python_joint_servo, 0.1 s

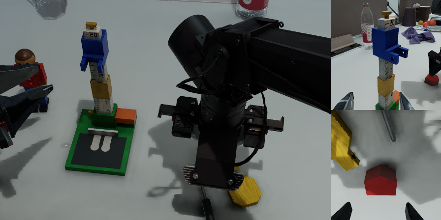R joints 35 118 91 -50 11 -140, 385 -78 57, 26 -2 -96, 11 99 1, 55. L joints 3 101 31 68 56 4, 390 183 156, 61 -79 -4, -79 -61 1, 44. Camera -31 -29 623, 63 5 -77, 7 -100 0
right.servo_j([0.619, 2.053, 1.584, -0.866, 0.197, -2.449])
right.gripper.move(0.055)
left.servo_j([0.055, 1.770, 0.547, 1.183, 0.975, 0.063])
left.gripper.move(0.044)

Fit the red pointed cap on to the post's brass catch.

right.servo_j([0.616, 2.071, 1.582, -0.847, 0.197, -2.452])
right.gripper.move(0.056)
left.gripper.move(0.045)
